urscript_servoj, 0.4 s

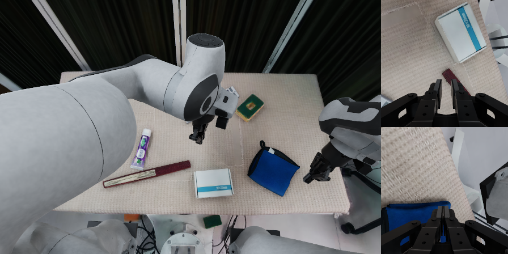R joints -15 3 -20 -148 0 117 34, 234 -419 104, -47 30 -83, -77 32 55, 2. L joints -17 -3 -19 -135 -14 118 37, 328 -38 207, -29 -2 -96, -91 33 26, 14. Camera 106 -10 857, 36 1 -93, 5 -100 1
servoj([-0.2556, 0.0596, -0.3521, -2.5818, -0.0061, 2.0446, 0.6001]) # right
rq_move(250) # right
servoj([-0.2971, -0.0601, -0.3286, -2.3620, -0.2426, 2.0671, 0.6381]) # left
rq_move(214) # left

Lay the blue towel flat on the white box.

servoj([-0.2659, 0.2255, -0.3458, -2.5161, 0.0557, 2.0889, 0.5544]) # right
rq_move(255) # right
servoj([-0.4097, 0.4359, -0.3896, -1.9513, -0.2230, 2.0264, 0.5863]) # left
rq_move(255) # left
